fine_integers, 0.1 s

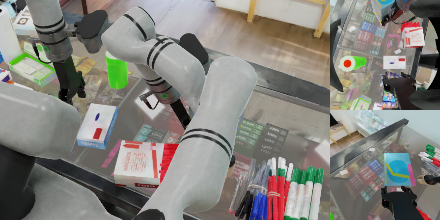R 417 -90 29, 27 -26 -93, -69 -72 0, 62. L 332 165 77, 2 -7 -100, -96 -28 0, 62. Camera -141 -290 702, 63 30 -72, 43 -90 0
41744,-8951,2871,27369,-10943,5370,6200,33171,16527,7684,24735,-18598,975,6200

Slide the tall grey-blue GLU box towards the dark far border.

44906,-10963,2977,25983,-13027,5464,6200,32968,16611,7836,24702,-18740,877,6200
